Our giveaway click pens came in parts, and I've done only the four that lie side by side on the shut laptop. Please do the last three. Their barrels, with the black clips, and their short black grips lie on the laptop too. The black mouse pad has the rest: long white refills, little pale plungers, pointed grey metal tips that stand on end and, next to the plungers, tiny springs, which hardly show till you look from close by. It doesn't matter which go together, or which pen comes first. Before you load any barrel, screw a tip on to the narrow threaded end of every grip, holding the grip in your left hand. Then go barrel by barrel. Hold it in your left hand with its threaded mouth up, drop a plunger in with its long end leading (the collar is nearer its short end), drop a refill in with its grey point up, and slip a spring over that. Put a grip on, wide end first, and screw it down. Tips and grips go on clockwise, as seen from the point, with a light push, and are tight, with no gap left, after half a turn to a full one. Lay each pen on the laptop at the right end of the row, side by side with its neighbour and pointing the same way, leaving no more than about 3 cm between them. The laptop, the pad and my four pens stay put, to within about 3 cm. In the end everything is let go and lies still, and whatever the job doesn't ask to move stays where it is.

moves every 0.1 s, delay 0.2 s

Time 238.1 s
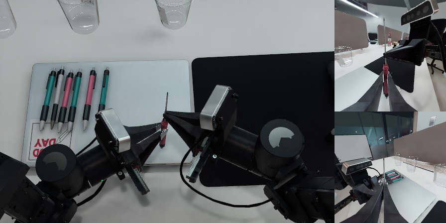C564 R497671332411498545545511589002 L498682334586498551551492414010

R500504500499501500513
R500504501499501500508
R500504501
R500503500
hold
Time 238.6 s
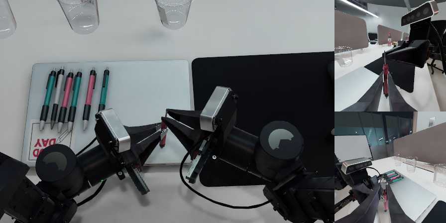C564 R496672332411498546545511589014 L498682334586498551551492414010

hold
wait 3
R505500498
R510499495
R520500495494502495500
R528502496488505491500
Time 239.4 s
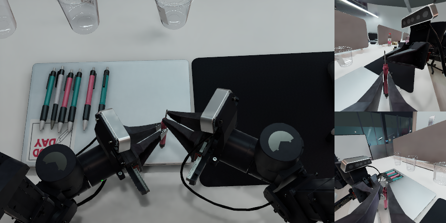C564 R498673331411499546546512588014 L498682334586498551551492414010

R532517503475509480500
R534531510464512471500
R537539514458514462500
R540544512456513457500
R538546507456510453500
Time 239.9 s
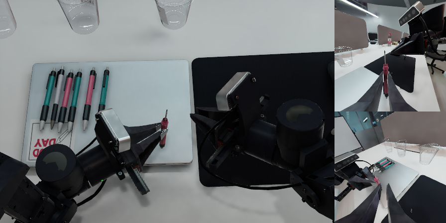C564 R512676337426543552565524572014 L498682334586498551551492414010

R536546502456507452500
R524546497461503455500
R514544493465500459500
R506534491475498472500
R505523490484499482500
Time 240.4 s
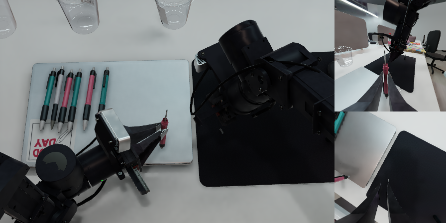C564 R521697344485598513584506554014 L498682334586498551551492414010

R504508494493500491500
R504501495497500496500
R503498495
R503497496
R503497496
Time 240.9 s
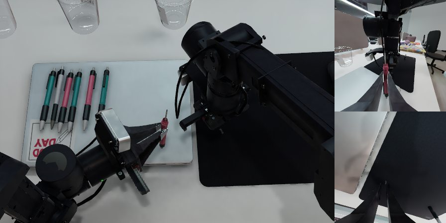C564 R522703343500600501584500554014 L498682334586498551551492414010

R503498496
R502498498
R501498499
R501498500
hold
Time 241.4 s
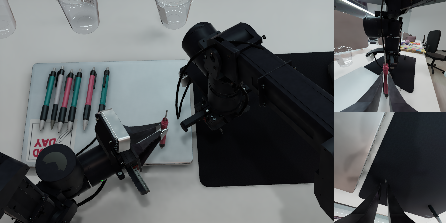C564 R522703342501600499584500554014 L498682334586498551551492414010

hold
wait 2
R500503500500502501500
R500506499
R499511500500504501500
R498514500500504501500
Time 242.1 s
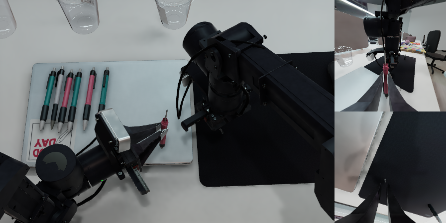C564 R523704342501600499585500553014 L498682334586498551551492414010

R498514500500503501500
R498515500
R499512500
R499509500
R499506499
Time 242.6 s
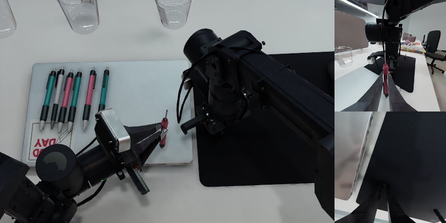C564 R523708342500600500586500550014 L498682334586498551551492414010

R499505499
R499505499
R499505499
R499505499
R499504499
R499503499
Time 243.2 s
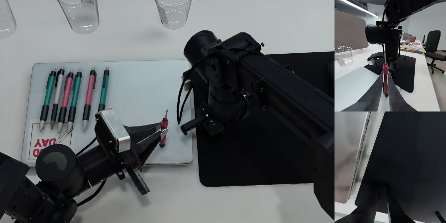C564 R523709342500600500586500550014 L498682334586498551551492414010

R499503499
R499503499
R499503499
R499502499499501501486
R499502499499501501486
R500503499
R500502499
R500502499
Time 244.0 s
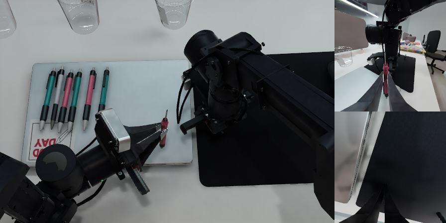C564 R522709342499600500587501549003 L498682334586498551551492414010

R500502499
R500502499
R500502499
R500496499
R500491499
R499476499504500504498
R498461499508500509498
R494446502519499521498
R491441503527498531498
